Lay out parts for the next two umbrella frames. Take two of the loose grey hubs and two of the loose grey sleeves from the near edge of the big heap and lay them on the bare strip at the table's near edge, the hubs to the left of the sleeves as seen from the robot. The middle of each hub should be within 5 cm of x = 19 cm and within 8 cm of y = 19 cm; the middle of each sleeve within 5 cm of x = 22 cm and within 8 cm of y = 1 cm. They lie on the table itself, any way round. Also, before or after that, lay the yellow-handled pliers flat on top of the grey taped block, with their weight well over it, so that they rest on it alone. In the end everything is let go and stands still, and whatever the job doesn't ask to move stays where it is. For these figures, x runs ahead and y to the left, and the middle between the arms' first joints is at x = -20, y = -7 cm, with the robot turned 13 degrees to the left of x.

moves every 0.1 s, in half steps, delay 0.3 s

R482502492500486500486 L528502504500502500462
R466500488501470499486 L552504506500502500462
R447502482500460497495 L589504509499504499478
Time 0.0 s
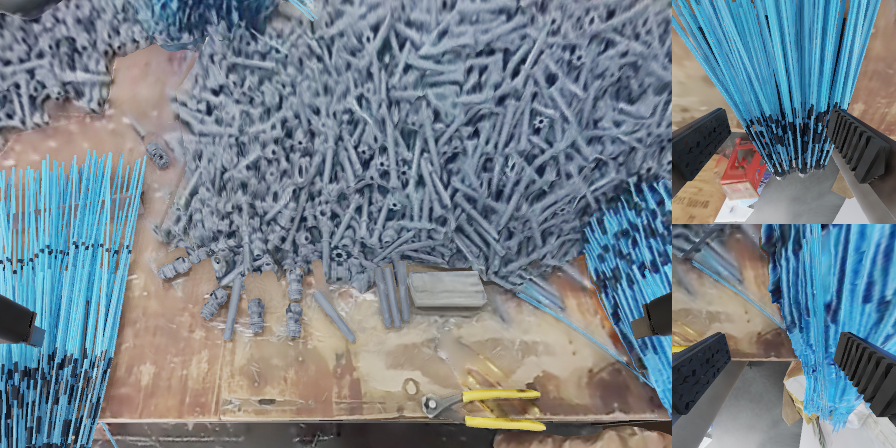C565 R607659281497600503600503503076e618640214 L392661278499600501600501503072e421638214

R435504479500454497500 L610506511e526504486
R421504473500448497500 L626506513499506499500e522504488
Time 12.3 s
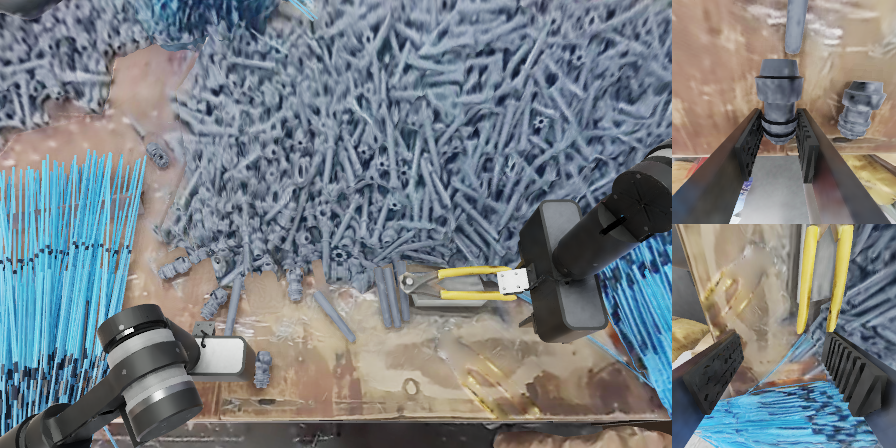C565 R564661292499600500499500600061e617621234 L456684270501600501600499500026e395640215

L503502497499500499510
hold
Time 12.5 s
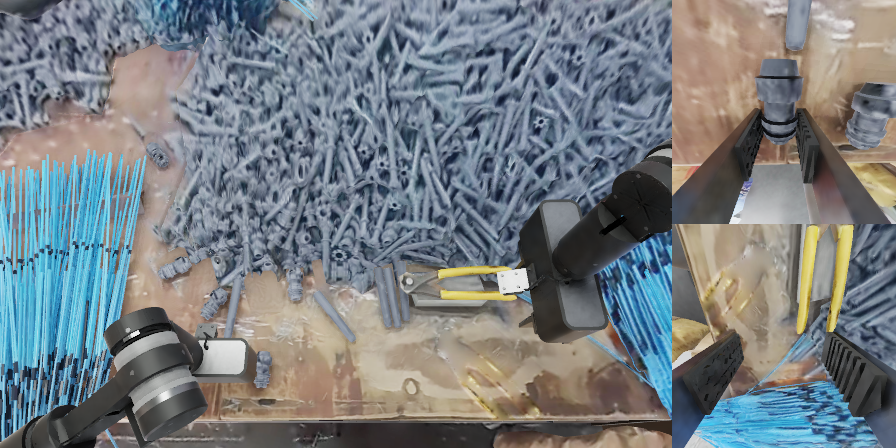C565 R564661292499600500499500600061e617621234 L455686270501600502600499500028e395641214

hold
hold
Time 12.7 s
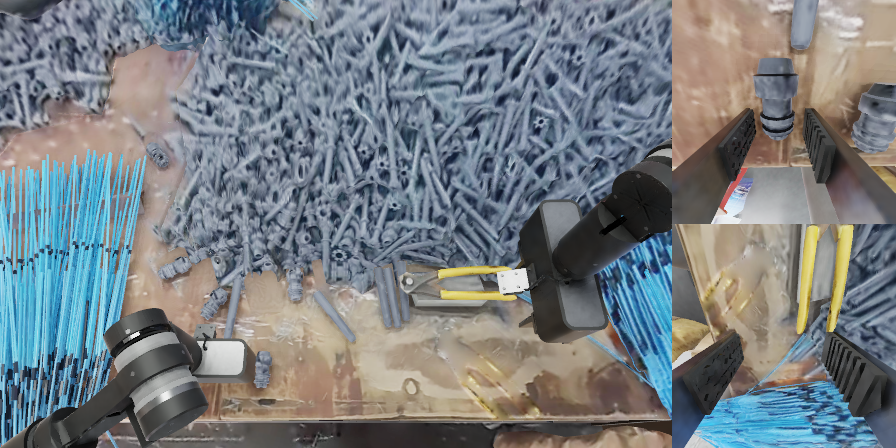C565 R564661292499600500499500600061e617621234 L455687270501600501600499500039e396641214

L501472501
L500444503
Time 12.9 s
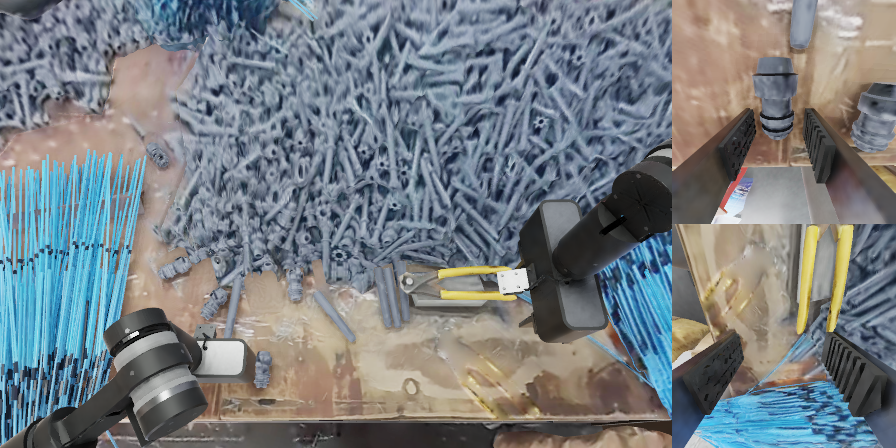C565 R564661292499600500499500600061e617621234 L455686270501600501600499500039e396641214

L508446540501506499482
L515458574503512500482
L514476578503510500495e530462552
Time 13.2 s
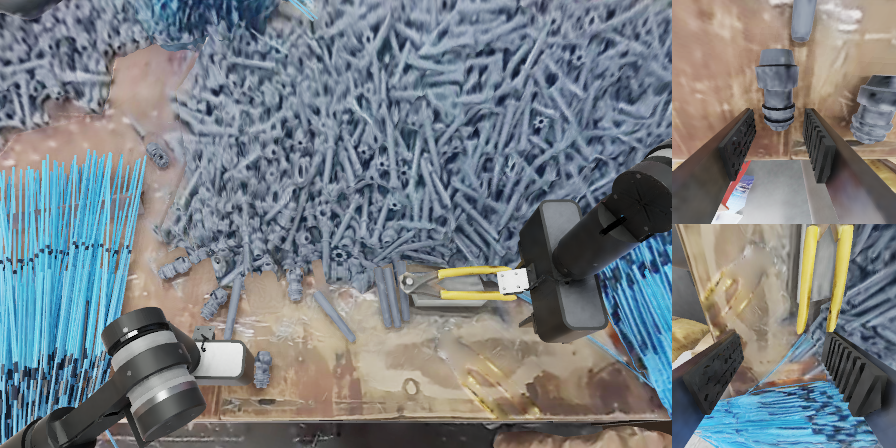C565 R564661292499600500499500600061e617621234 L455682269501600500600499500039e397640216

L513492565500510500500e527470537
L508498534
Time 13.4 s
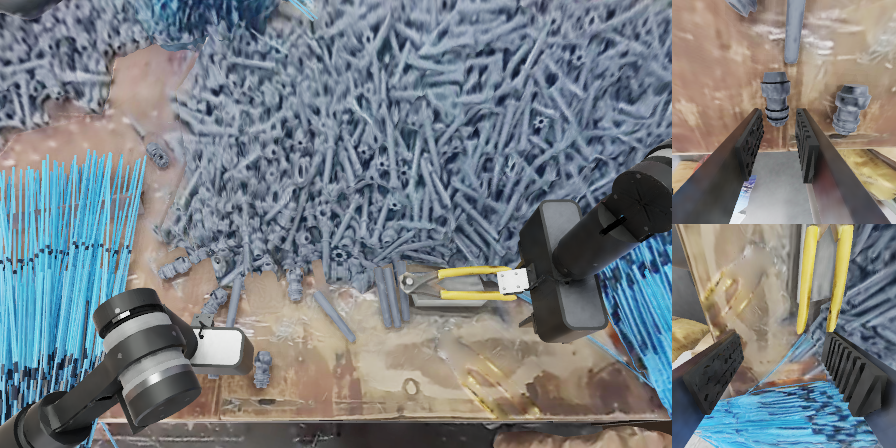C565 R564661292499600500499500600061e617621234 L456678276501600501600499495021e399637221

L504496513
hold
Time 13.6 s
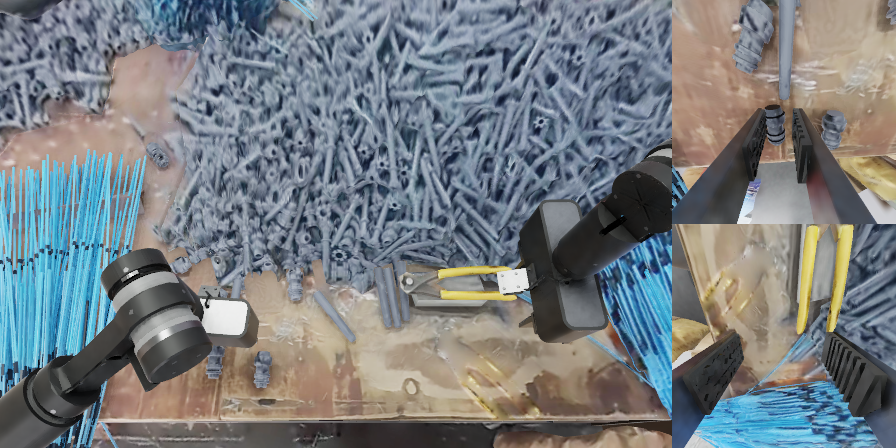C565 R564661292499600500499500600061e617621234 L457677283501600500600499491021e401633225

hold
hold
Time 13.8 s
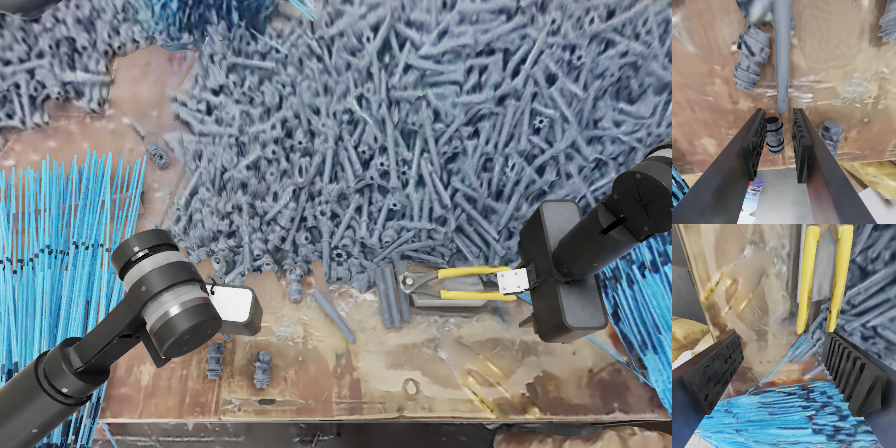C565 R564661292499600500499500600061e617621234 L458676285501600501600499491021e402632226

L501516510
L504532518503498500500
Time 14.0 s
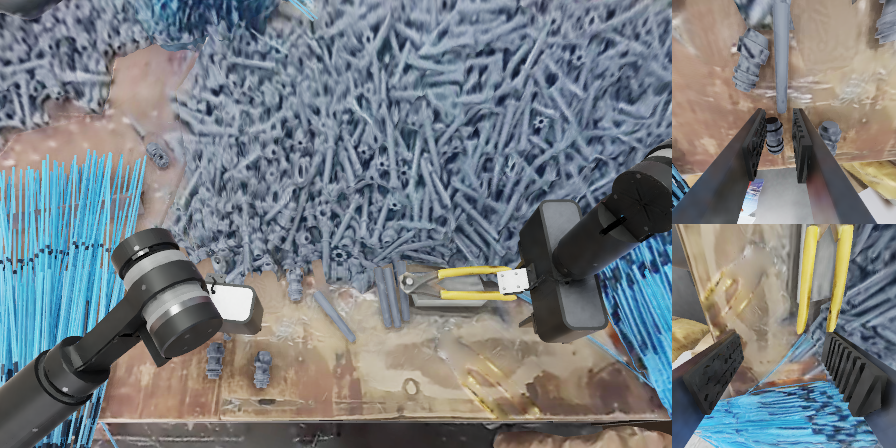C565 R564661292499600500499500600061e617621234 L458676285501600501600499491021e402632226

L501540513
L500544506
L499538501
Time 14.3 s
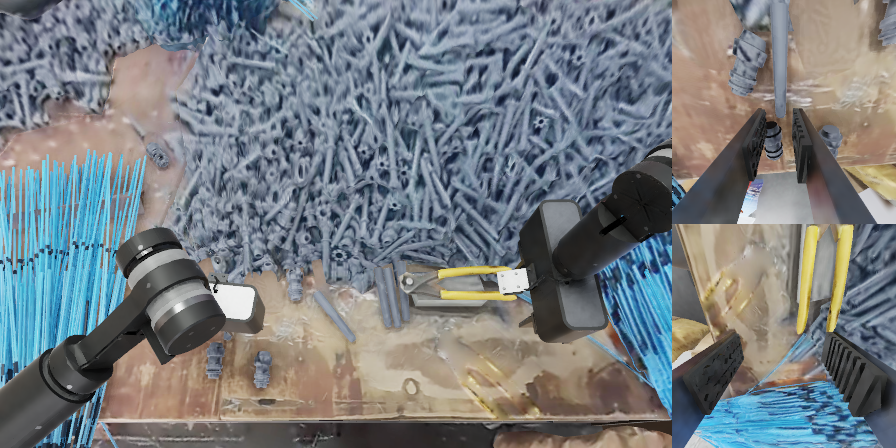C565 R564661292499600500499500600061e617621234 L458679287501600502600499491021e402632226

L499528499
L500514497499500501479
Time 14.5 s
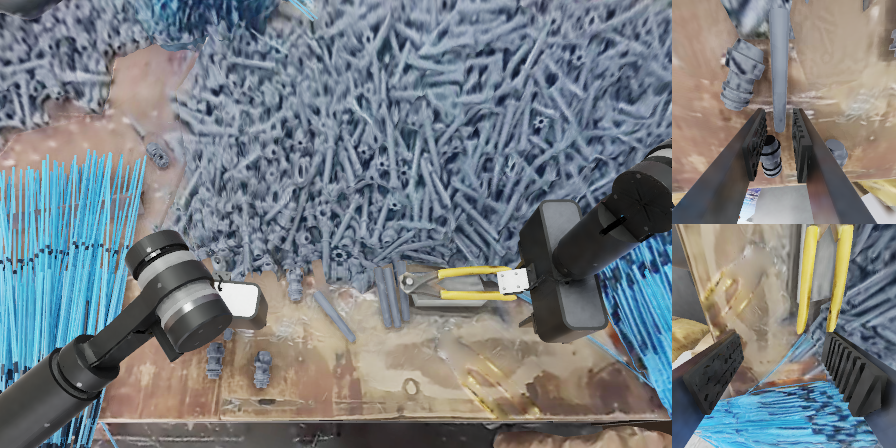C565 R564661292499600500499500600061e617621234 L459685288502600502600499492021e402633225

L500504500499500501479
L501500501500500500488
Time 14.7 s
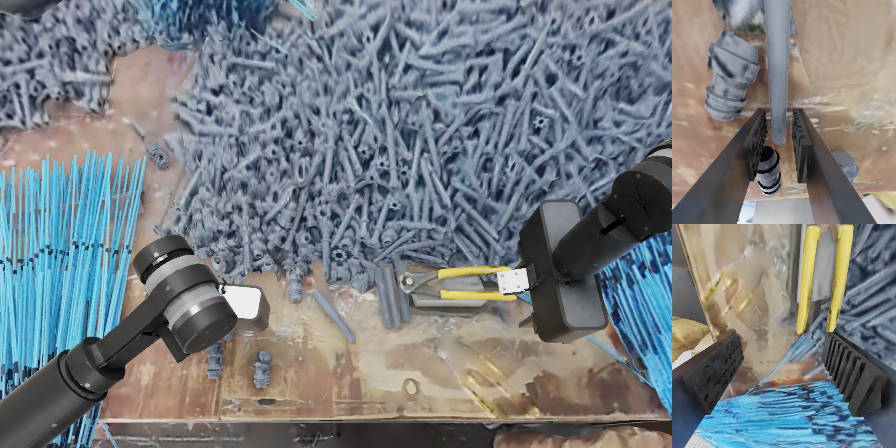C565 R564661292499600500499500600061e617621234 L459687288502600502600499492021e402633225

L500500500500500500488
L499500499500500500488
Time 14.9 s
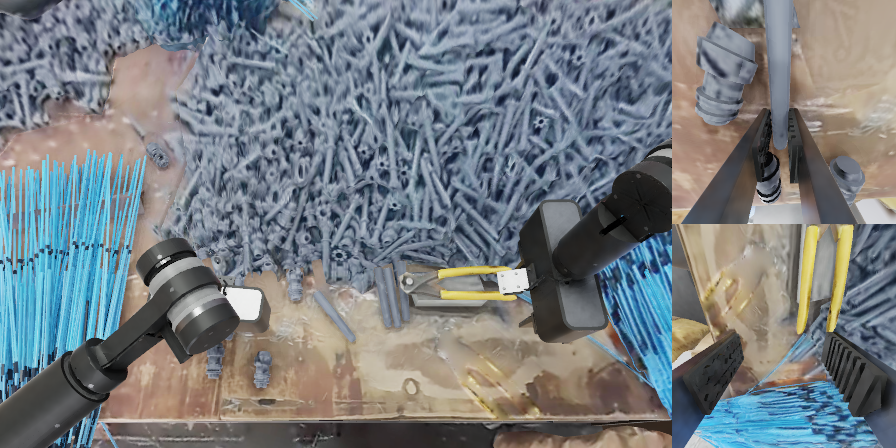C565 R564661292499600500499500600061e617621234 L459687288501600502600499492013e403633225

L499476499
L500450500
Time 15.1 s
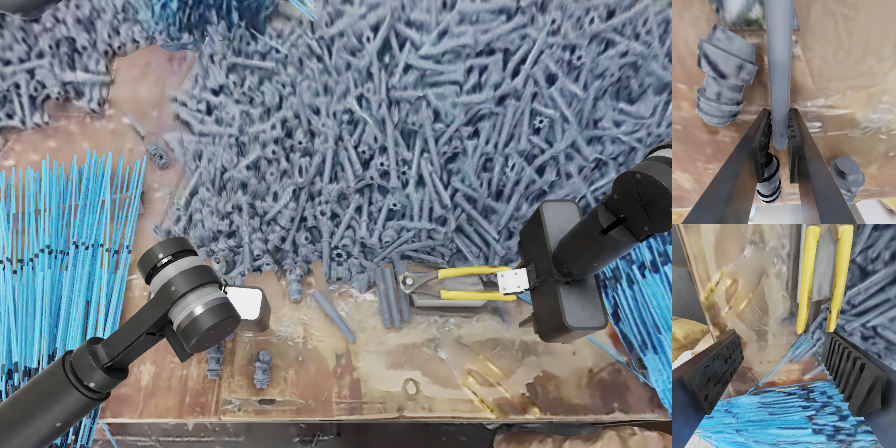C565 R564661292499600500499500600061e617621234 L459687288501600502600499492013e403633225

L527440485
L554438470
L583462451500498497490
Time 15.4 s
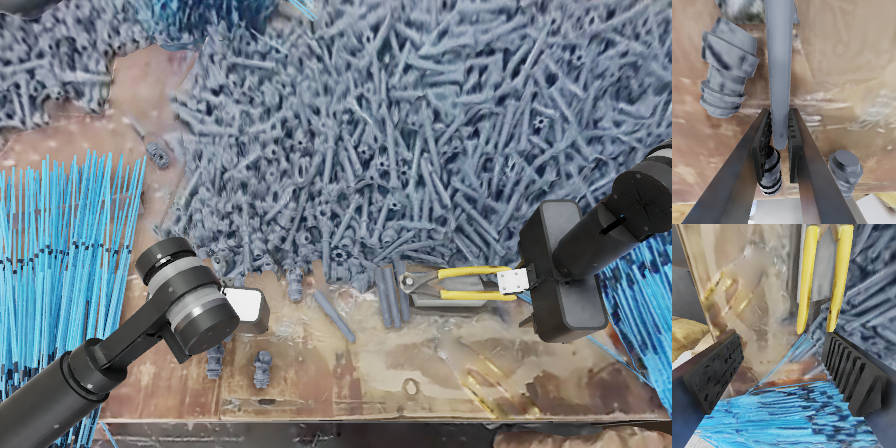C565 R564661292499600500499500600061e617621234 L458683287500600501600500491013e403633226

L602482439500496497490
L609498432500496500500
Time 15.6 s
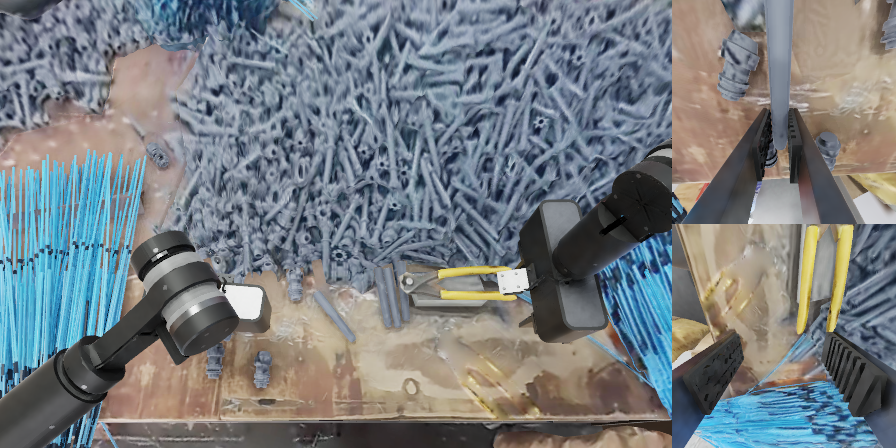C565 R564661292499600500499500600061e617621234 L465676283501600502600500493008e408632226

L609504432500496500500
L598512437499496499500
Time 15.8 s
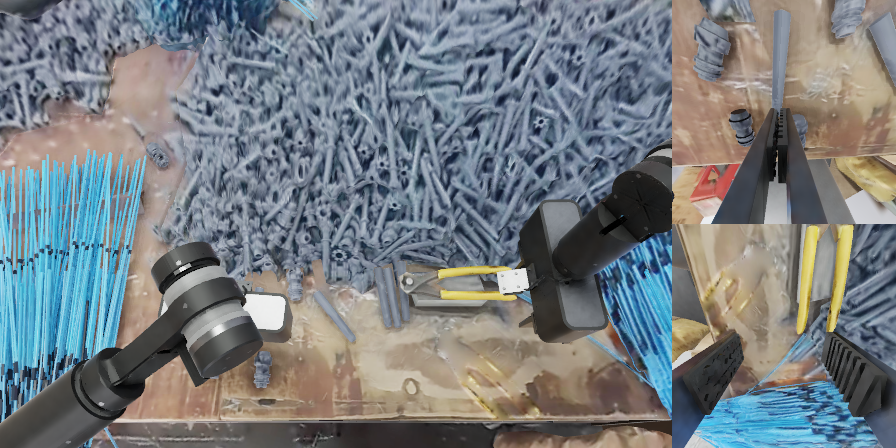C565 R564661292499600500499500600061e617621234 L473674278501600502600499494000e413633225

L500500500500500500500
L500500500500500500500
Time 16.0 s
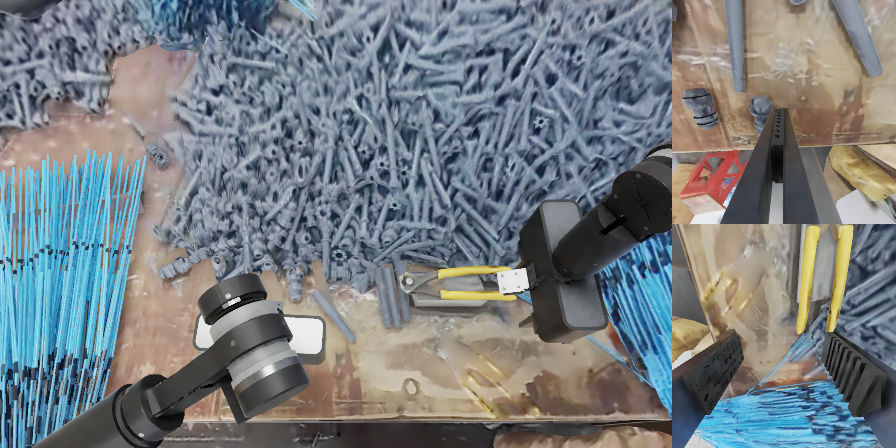C565 R564661292499600500499500600061e617621234 L484675272501600502600499497000e421634222

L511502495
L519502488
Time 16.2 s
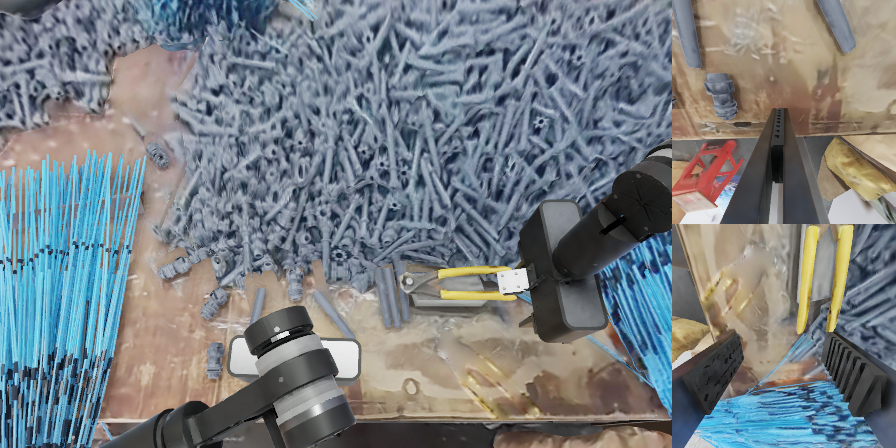C565 R564661292499600500499500600061e617621234 L488676269501600501600499496000e424634221

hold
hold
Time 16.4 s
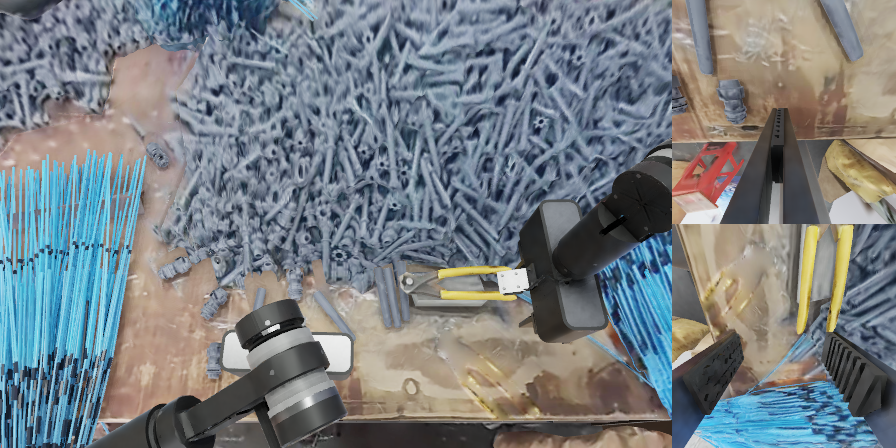C565 R564661292499600500499500600061e617621234 L489676268501600502600499497000e424634221

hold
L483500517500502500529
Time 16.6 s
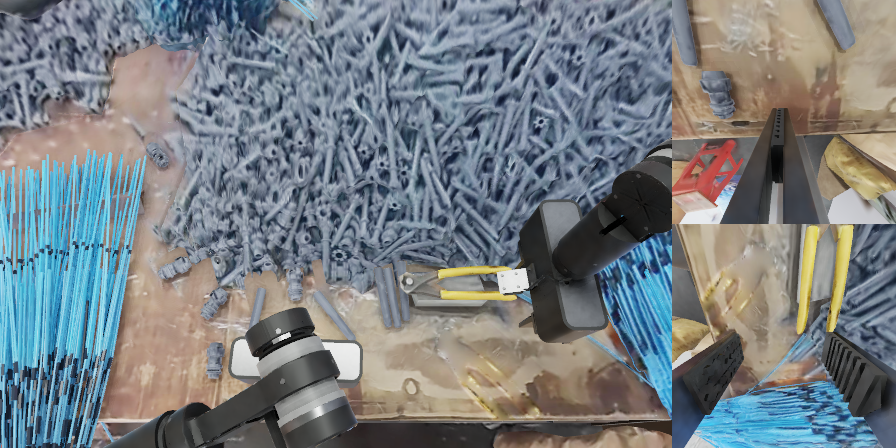C565 R564661292499600500499500600061e617621234 L489676269501600501600499497005e424634221

L468502530500506500529
L446504548500506500519
L436504558500506500500
L432502562500506500500
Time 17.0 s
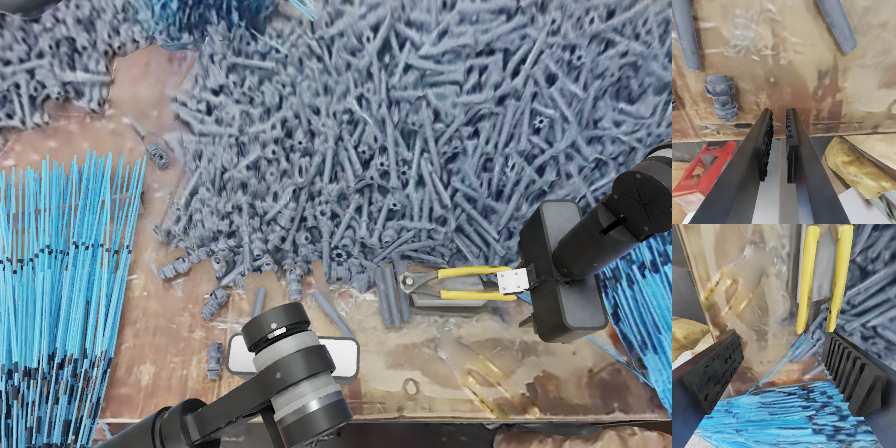C565 R564661292499600500499500600061e617621234 L486676271501600501600499495029e422634222

L433500561499508501500
L444500551500506503500
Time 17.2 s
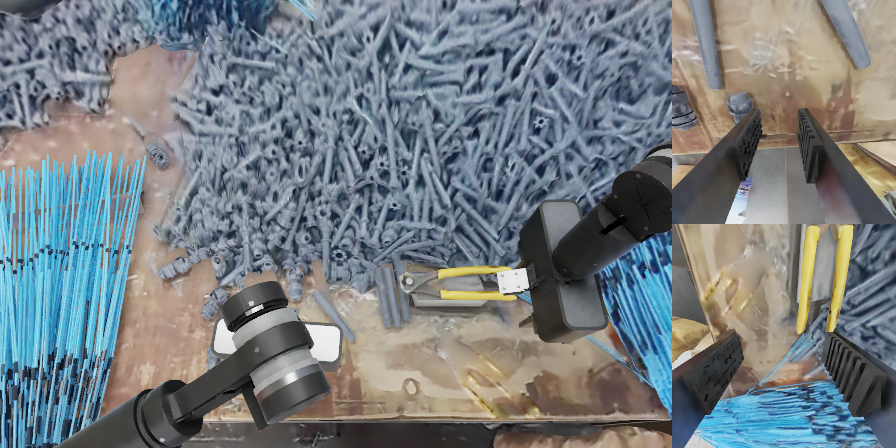C565 R564661292499600500499500600061e617621234 L480676277502600501600498492029e418633224

L455498543501504501500
L477498522e474486516
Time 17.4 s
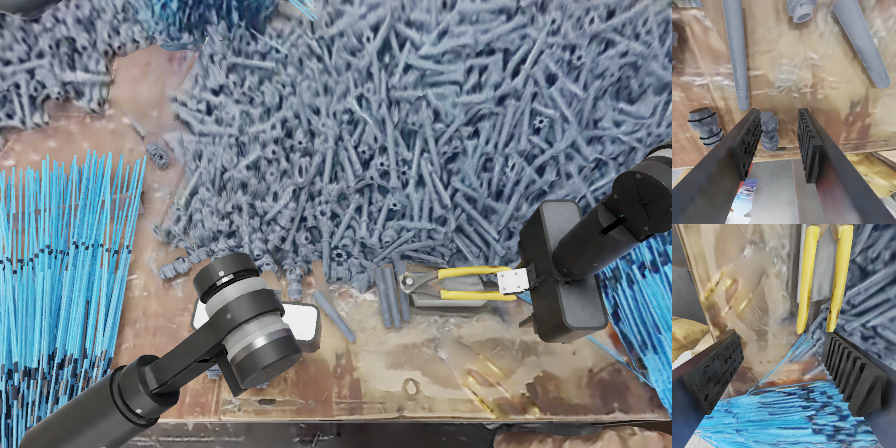C565 R564661292499600500499500600061e617621234 L474677282502600500599498489029e414631227

L491500508e486492511
L497500503
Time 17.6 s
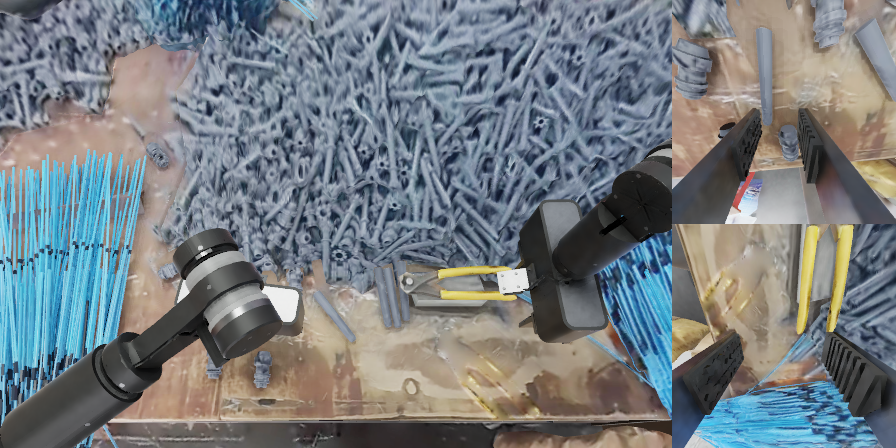C565 R564661292499600500499500600061e617621234 L469677287501600501599499487029e411629229

hold
hold
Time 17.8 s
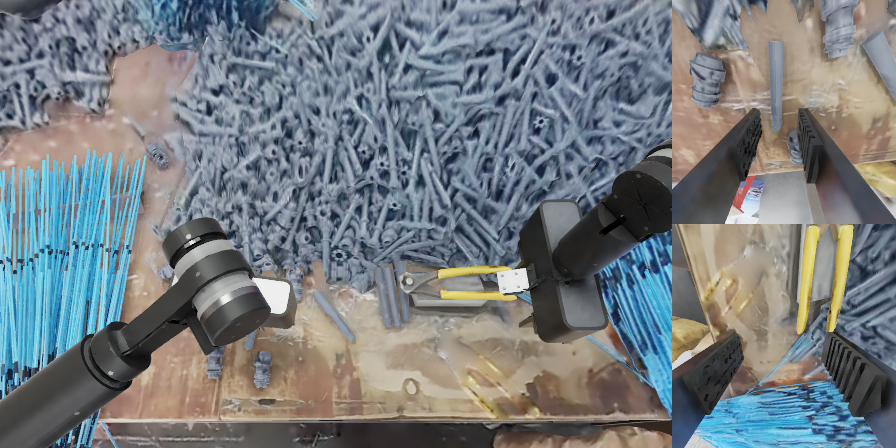C565 R564661292499600500499500600061e617621234 L468677288501600501599499487029e409628231

L497516508500502500500
L495534518500504500500
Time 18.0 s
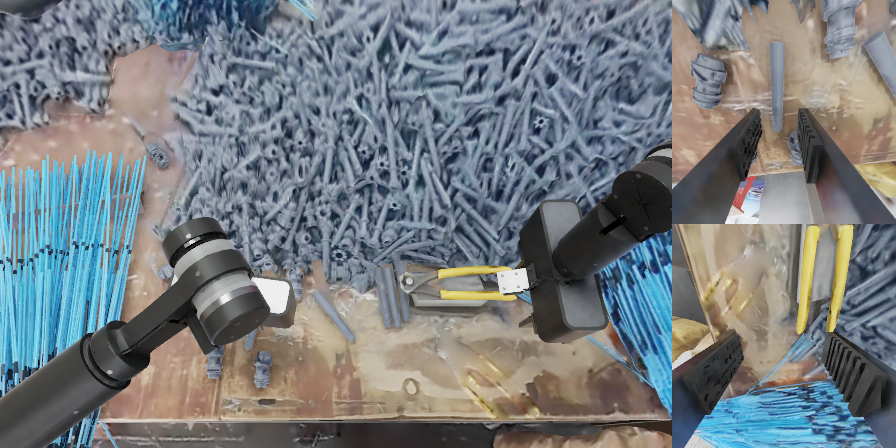C565 R564661292499600500499500600061e617621234 L469677288501600501599499486029e409628231

L494542514
L497542508
L497536503
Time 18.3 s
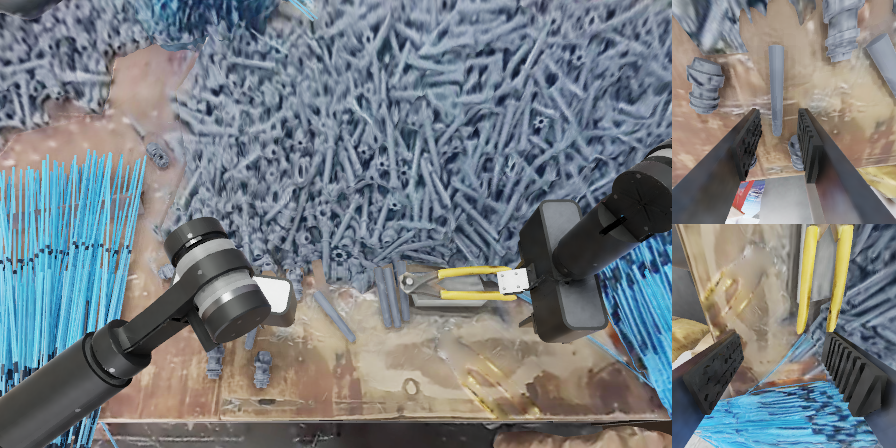C565 R564661292499600500499500600061e617621234 L468680290502600501599498485029e409628231

L499528499
L501514499500502500471
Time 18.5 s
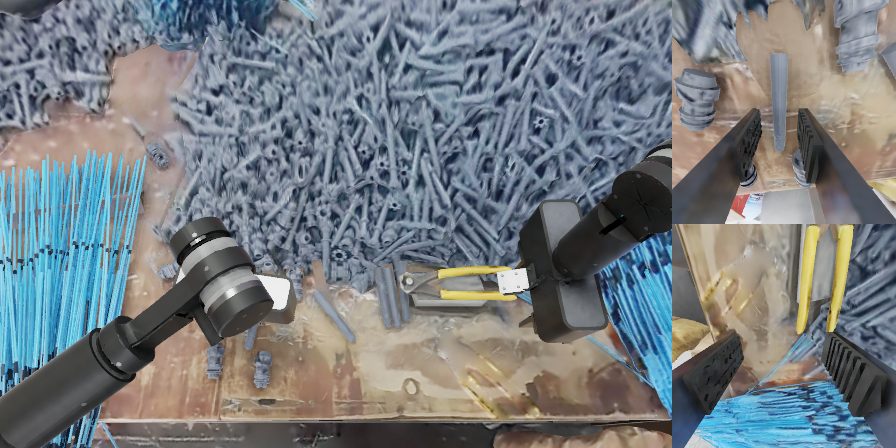C565 R564661292499600500499500600061e617621234 L468684291501600501599499485029e409628231

L499504499500502500471
L500500500500500500487
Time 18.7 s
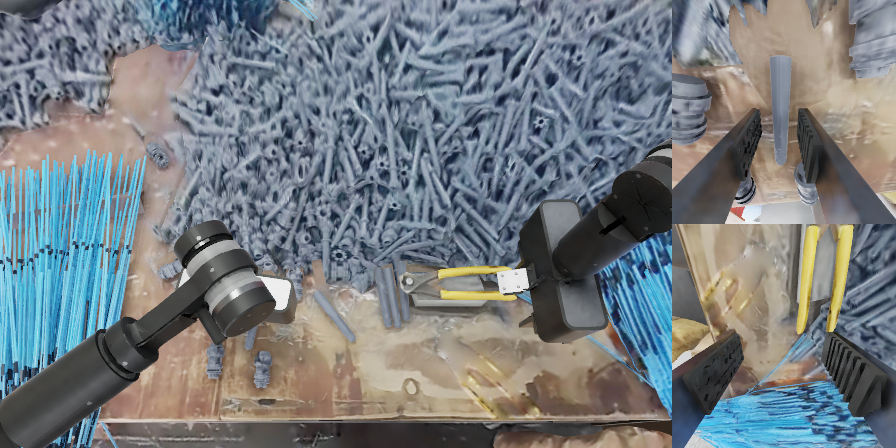C565 R564661292499600500499500600061e617621234 L468687291501600501599499485029e409628230

L500500500500500500488
L500500500500500500488
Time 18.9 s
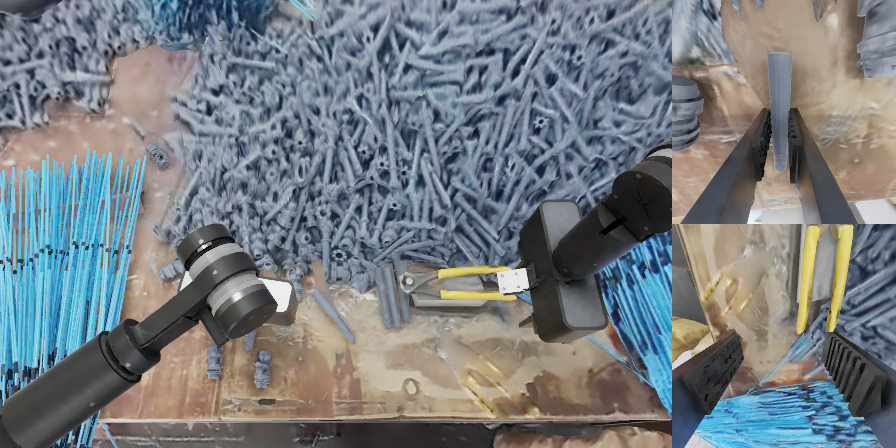C565 R564661292499600500499500600061e617621234 L468687291501600501599499485013e409629230

L500500500500500500488
L500474500
L500446500
L532438481
L562440461500496500490
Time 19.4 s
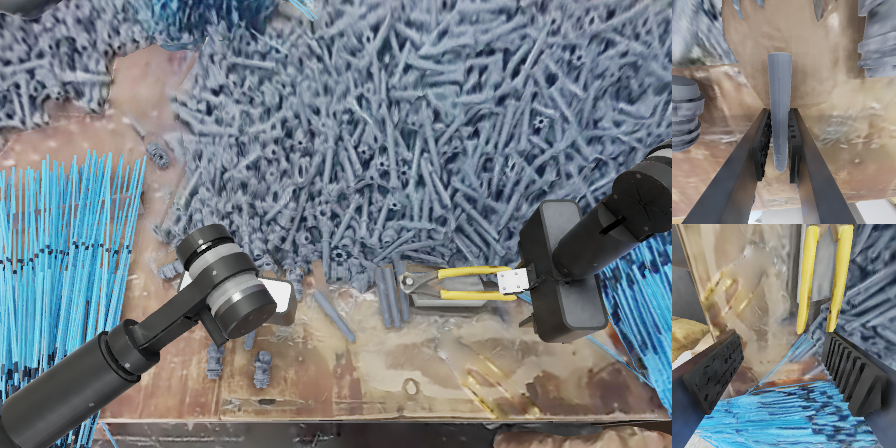C565 R564661292499600500499500600061e617621234 L467684291501600501599499484013e409628231

L591466441500492497490
L606486432500490497490
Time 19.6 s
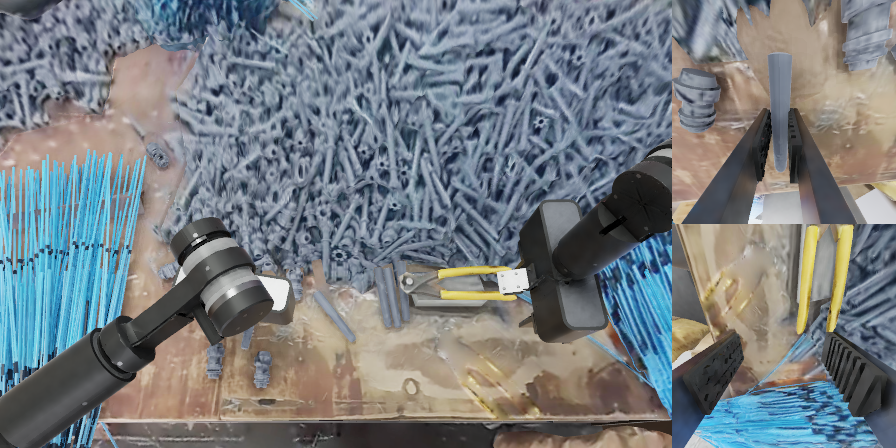C565 R564661292499600500499500600061e617621234 L469679290500600501599500485013e411627231

L604508429499490499490
L595516434499488499490
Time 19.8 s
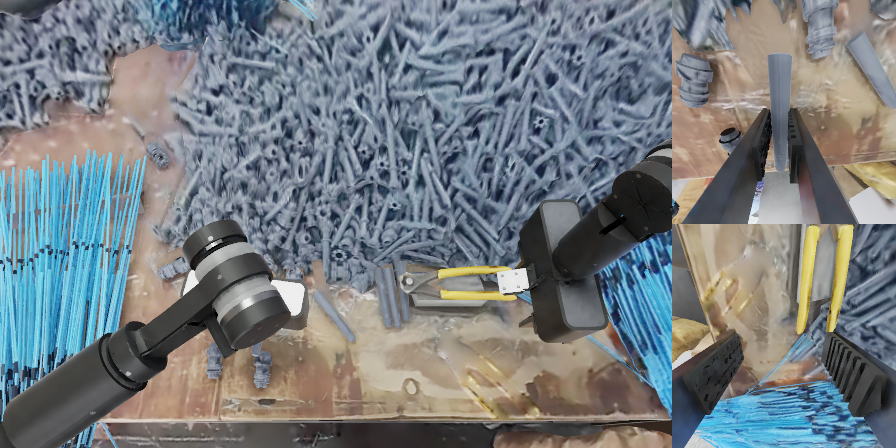C565 R564661292499600500499500600061e617621234 L478674284501600502599499489013e416628230

L571526449499490499490
L550530463500492500490
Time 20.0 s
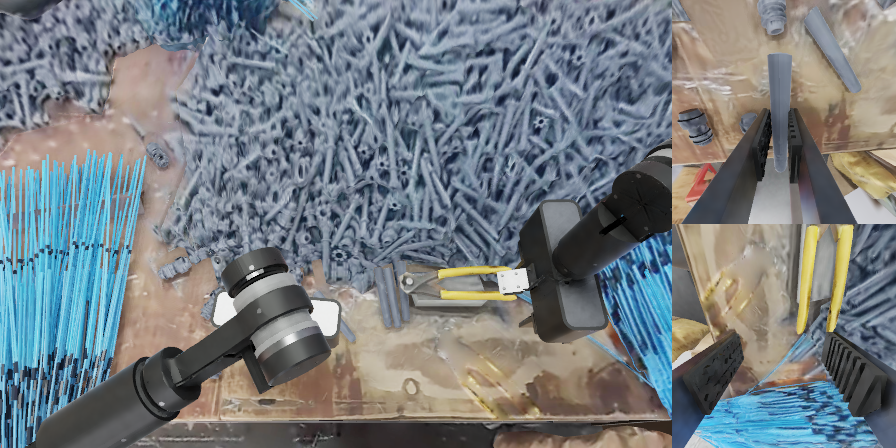C565 R564661292499600500499500600061e617621234 L488675277501600501600499493013e423629227

L523520481
L509506492
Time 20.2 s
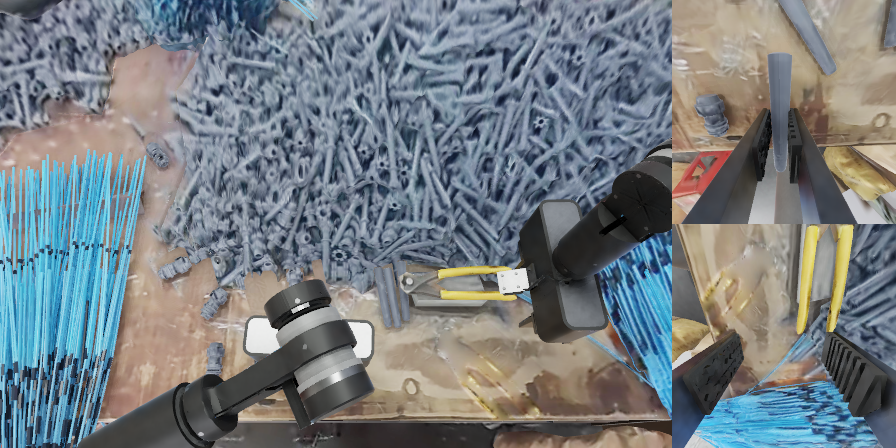C565 R564661292499600500499500600061e617621234 L496677272502600501600498498013e429630224

hold
hold
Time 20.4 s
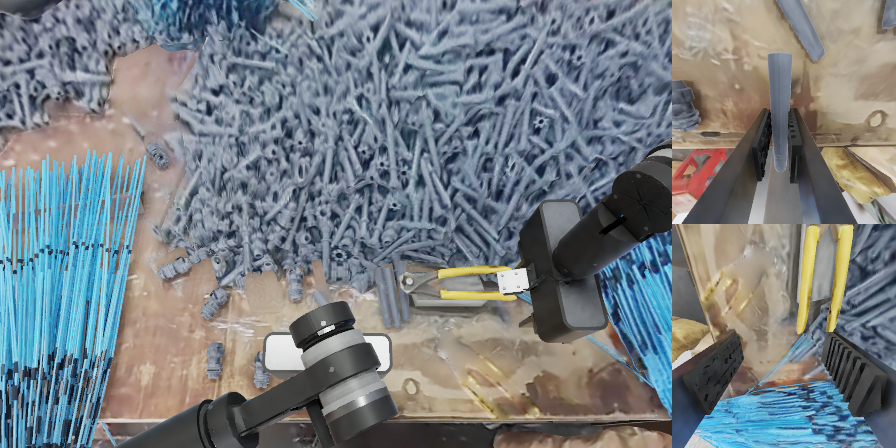C565 R564661292499600500499500600061e617621234 L499680269501600501600499500013e431631222

L501518501
L501538501
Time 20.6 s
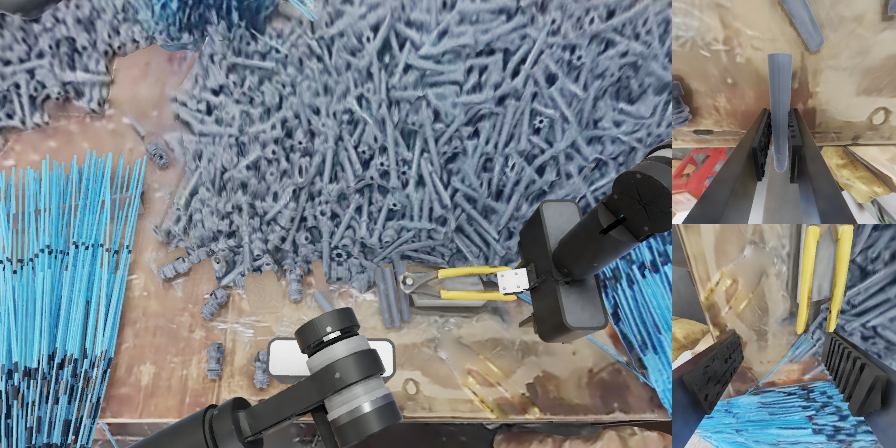C565 R564661292499600500499500600061e617621234 L499680269501600501600499500013e431631222

L497538500
L497530497
L499516499499500499517
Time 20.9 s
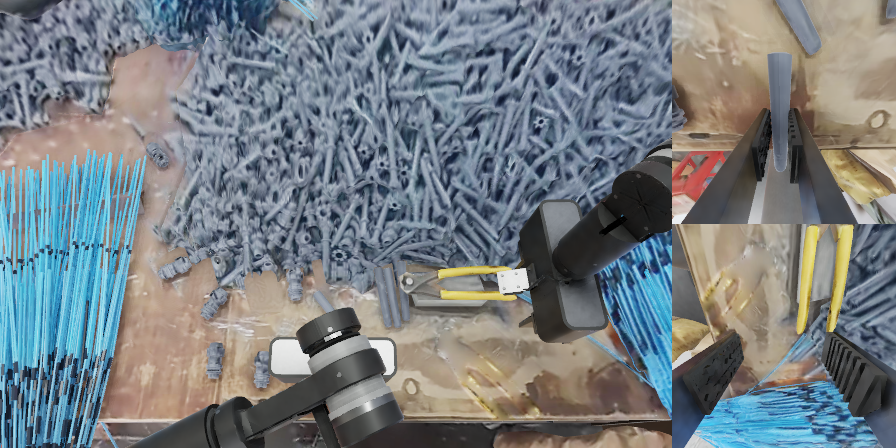C565 R564661292499600500499500600061e617621234 L500684270502600501600498500013e431632221

L499504499499500499517
L499500501500498500511
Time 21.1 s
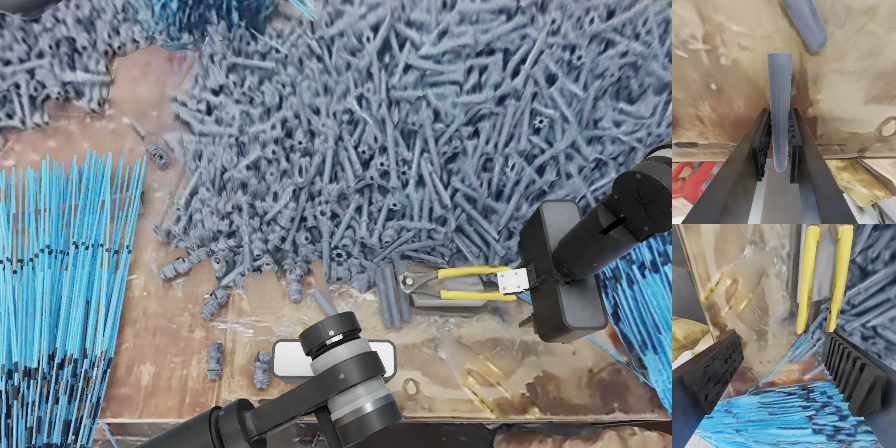C565 R564661292499600500499500600061e617621234 L500687270502600501600498500016e431632221

hold
hold
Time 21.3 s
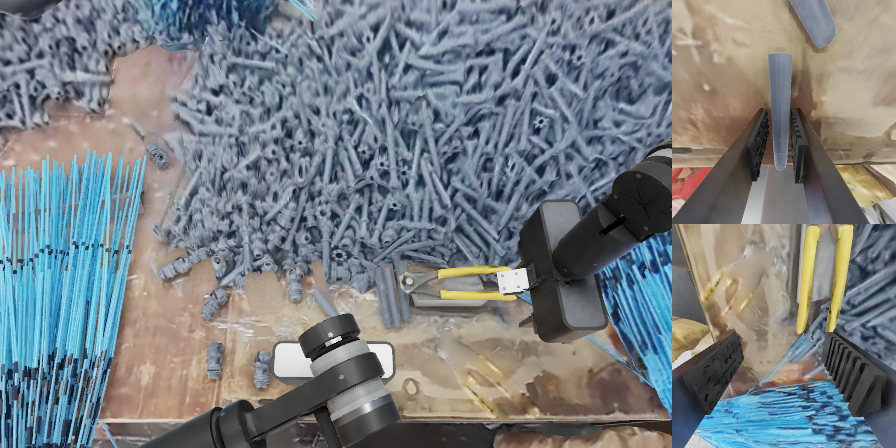C565 R564661292499600500499500600061e617621234 L499687270502600501600498500029e430632221

hold
L500478500
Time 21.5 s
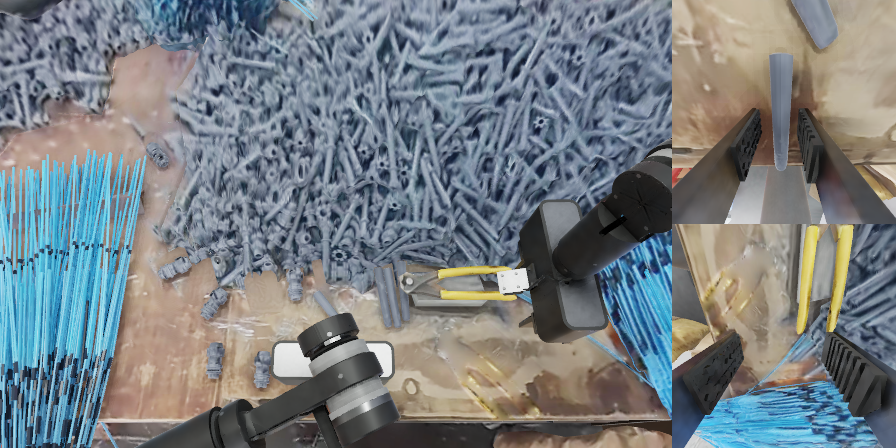C565 R564661292499600500499500600061e617621234 L499687270502600501600498501029e430632221

L500454500
L502444528500482500500
L504444557500464500500
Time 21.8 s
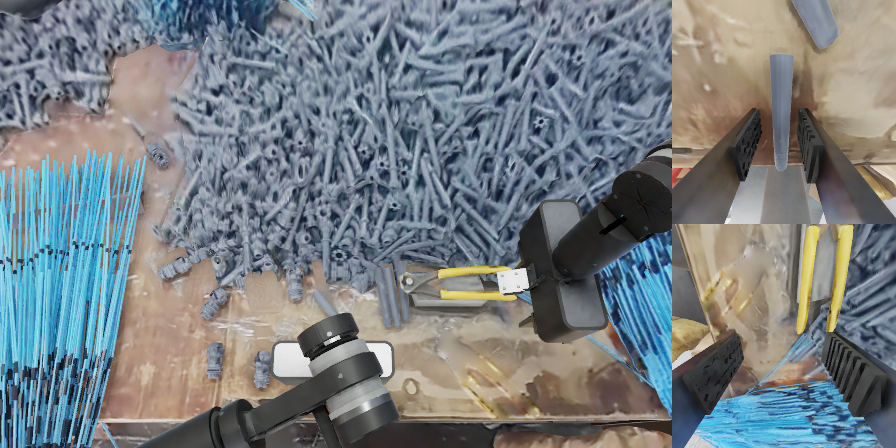C565 R564661292499600500499500600061e617621234 L499686269501600501600499501029e431632221

L505464578501444499500
L506486588501428499500e523446544
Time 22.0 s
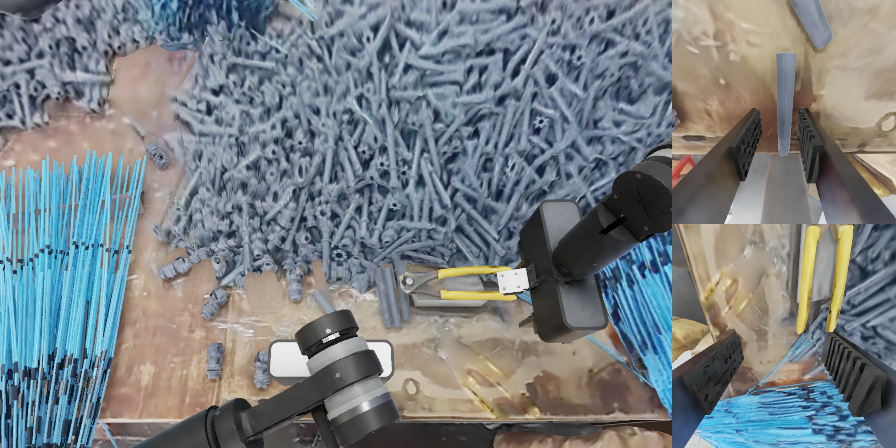C565 R564661292499600500499500600061e617621234 L499681271501600500600499507029e432630222

L504498571500434500500e512448544
L497496564501444501500
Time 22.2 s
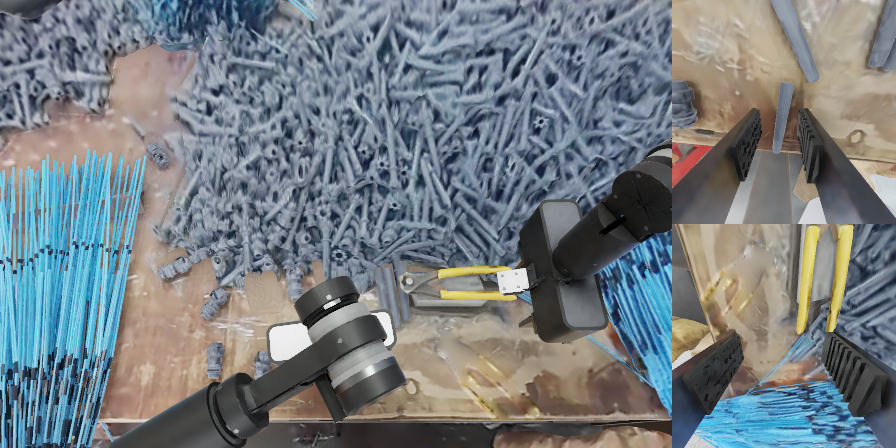C565 R564661292499600500499500600061e617621234 L499677279501600501596499527029e435626226

L499496531500470500500
L501496507500494500500
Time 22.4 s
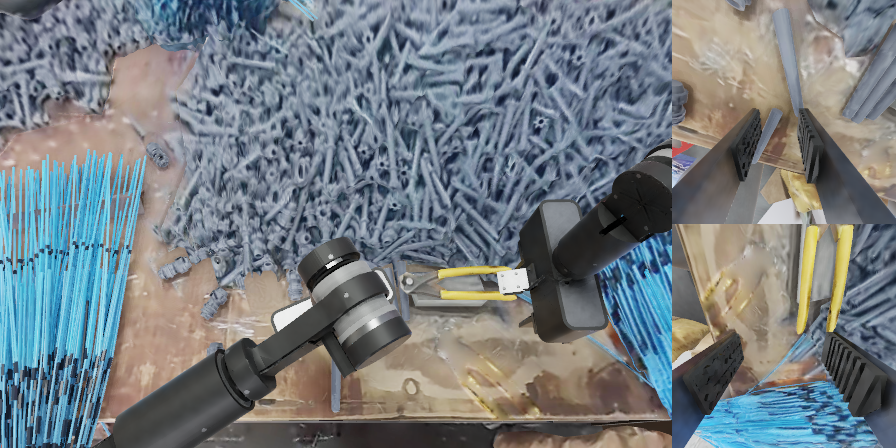C565 R564661292499600500499500600061e617621234 L500677287501600501585499552029e437621229

hold
hold
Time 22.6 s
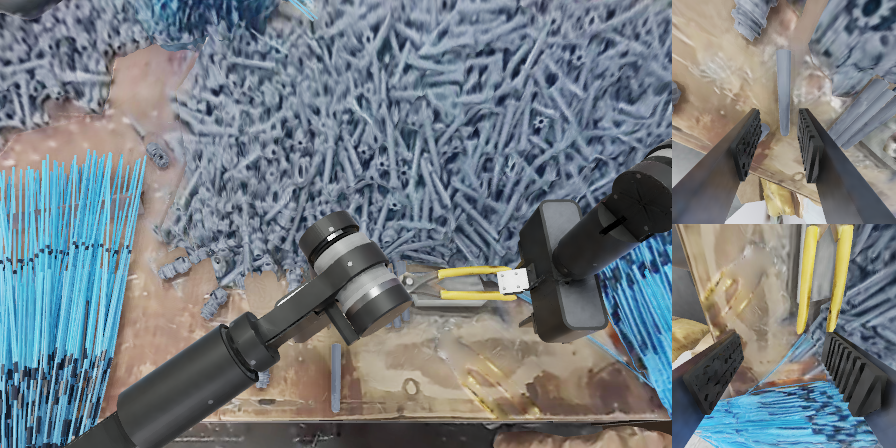C565 R564661292499600500499500600061e617621234 L499677291501600501578499563029e438619231

hold
L498520504
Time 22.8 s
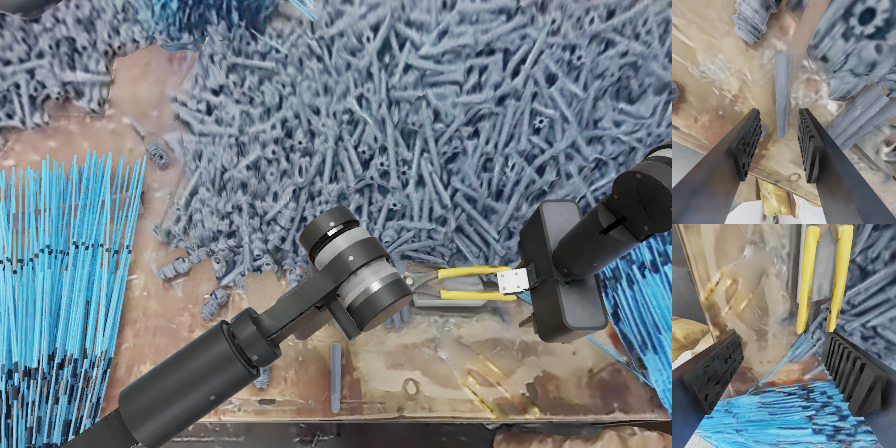C565 R564661292499600500499500600061e617621234 L500677291501600501578498563029e439618231

L497538508
L497544506499498501500
L497542503e480488519
L497532500e475488523
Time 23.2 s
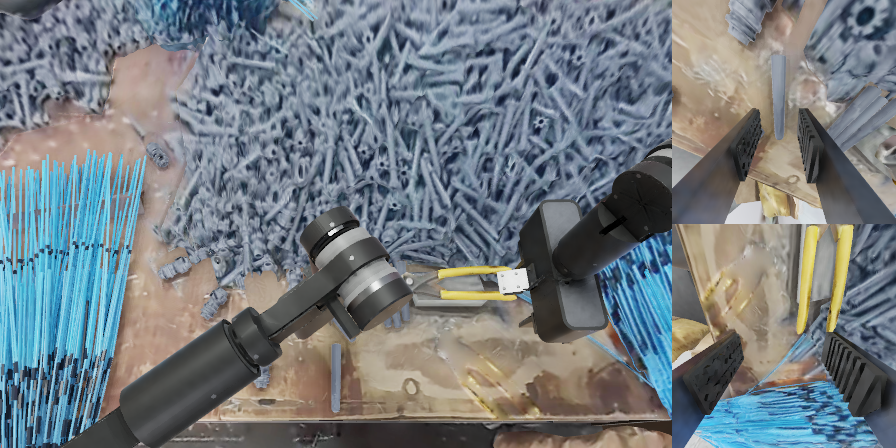C565 R564661292499600500499500600061e617621234 L500681292501600502578498563029e439618231

L487524510
L496512504500500500471
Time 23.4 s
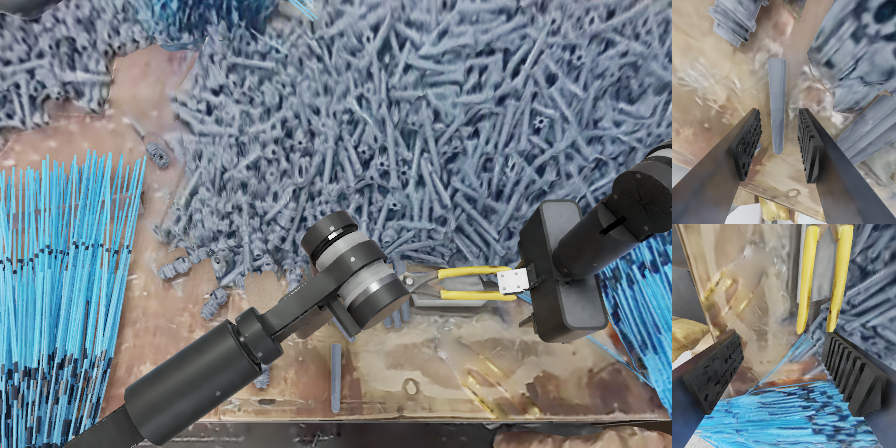C565 R564661292499600500499500600061e617621234 L501685291502600500577498563029e437617233

L499504499500500500471
L500500500500500500487
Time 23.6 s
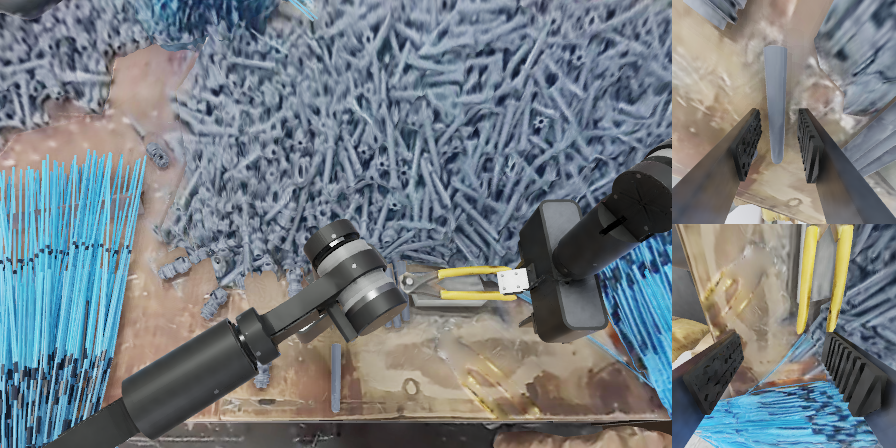C565 R564661292499600500499500600061e617621234 L500687292501600501577499563029e436617234

L500500500500500500488
L500500500500500500488
